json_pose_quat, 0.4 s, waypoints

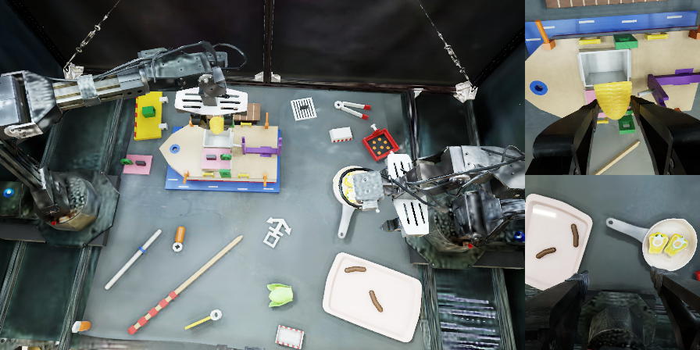R -14 -250 215, -7 22 -97, 99 11 -4, 61. L 182 111 169, 6 -1 -100, 1 -100 1, 31. Camera -208 -18 899, 35 2 -94, 6 -100 0
{"right": {"position": [-0.014, -0.250, 0.215], "rotation": [0.100, -0.664, -0.738, -0.061], "gripper": 0.061}, "left": {"position": [0.182, 0.111, 0.169], "rotation": [0.003, 1.000, 0.006, 0.029], "gripper": 0.031}}

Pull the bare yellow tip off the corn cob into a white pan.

{"right": {"position": [0.004, -0.265, 0.227], "rotation": [0.072, -0.690, -0.717, -0.059], "gripper": 0.063}, "left": {"position": [0.186, 0.114, 0.144], "rotation": [0.000, 1.000, 0.009, 0.023], "gripper": 0.012}}
